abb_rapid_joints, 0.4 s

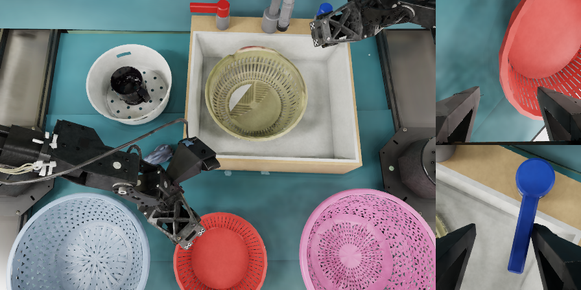R joints -45 -13 38 -10 36 29, 275 -224 146, 43 27 -86, 39 -91 -10, 45. L joints -9 6 27 -23 39 -38, -117 68 90, -29 -29 -91, -64 -64 41, 47. Camera -129 3 677, 28 0 -96, 0 -100 0
T_ROB_R: MoveAbsJ [-45.0,-12.6,37.5,-10.0,35.8,29.1], vmax, fine, tool0;
T_ROB_R: g_MoveTo 45.0;
T_ROB_L: MoveAbsJ [-9.0,6.1,27.1,-23.5,39.0,-38.2], vmax, fine, tool0;
T_ROB_L: g_MoveTo 46.9;

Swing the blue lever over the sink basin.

T_ROB_R: MoveAbsJ [-44.0,-11.2,35.4,-7.5,36.8,35.4], vmax, fine, tool0;
T_ROB_R: g_MoveTo 45.1;
T_ROB_L: g_MoveTo 46.1;
